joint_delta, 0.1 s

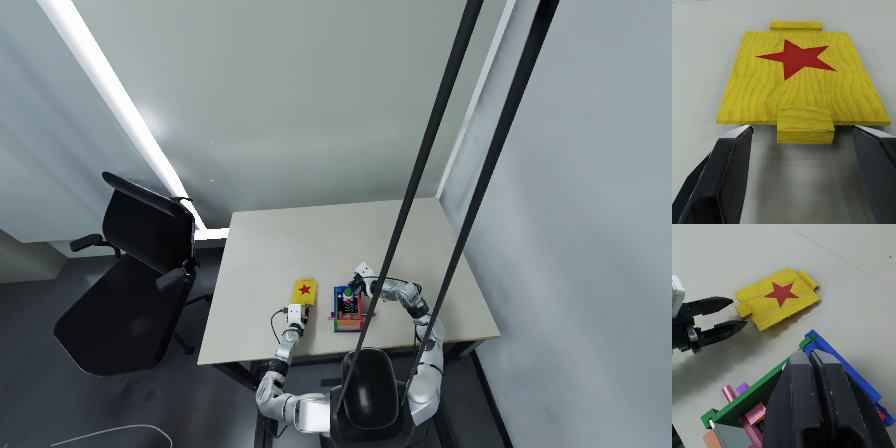R joints -80 -40 27 13 81 68 0, 376 -2 216, 49 68 -55, 73 -66 -16, 0. L joints -26 53 -29 8 -58 11 11, 389 197 38, 90 -15 -41, -16 -99 1, 48. Camera -77 75 1094, 65 -4 -76, -9 -100 -2

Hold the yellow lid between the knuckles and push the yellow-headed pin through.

L493490493518511495499501
